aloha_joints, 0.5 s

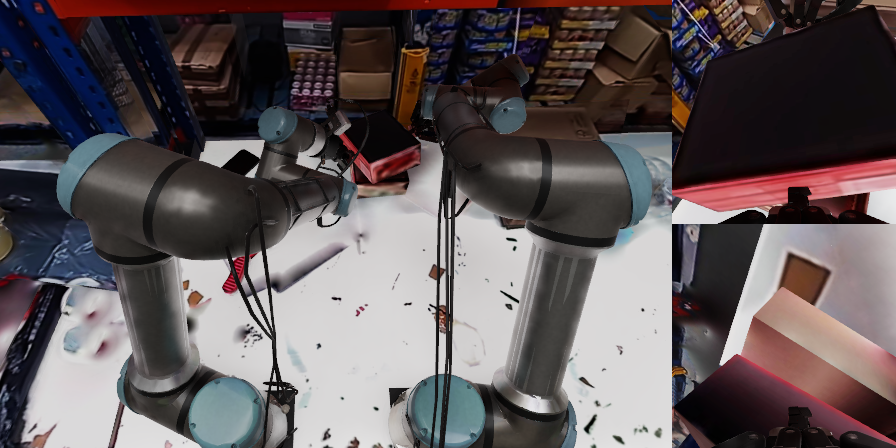R joints -97 -129 -77 -68 136 -132, 707 -205 132, 3 72 -69, -82 -37 -43, 0. L joints 66 -67 113 -173 -108 220, 637 -45 135, 40 -52 -76, -89 -41 -20, 0. Camera -103 -7 950, 54 0 -84, -2 -100 -1
[1.156, -1.168, 1.968, -3.023, -1.886, 3.832, 0.00, -1.690, -2.244, -1.350, -1.188, 2.378, -2.308, 0.00]

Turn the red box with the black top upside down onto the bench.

[1.238, -1.210, 1.876, -2.709, -2.104, 3.885, 0.00, -1.657, -2.169, -1.337, -1.365, 2.286, -2.146, 0.00]
